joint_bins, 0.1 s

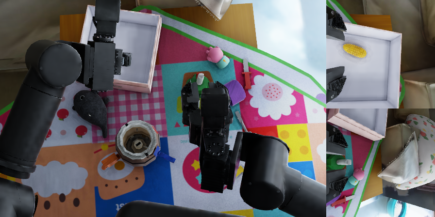R joints -11 -37 51 -125 -62 21 -73, 417 -99 140, 80 -6 -60, -7 -100 0, 27. L joints -39 17 -33 -81 84 69 67, 530 124 89, 41 7 -91, -13 -98 -13, 49. Camera 144 16 1115, 23 -2 -97, -9 -100 0

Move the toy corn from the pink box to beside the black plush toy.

131 130 124 128 130 132 130 86 123 127 124 134 127 128 126 129
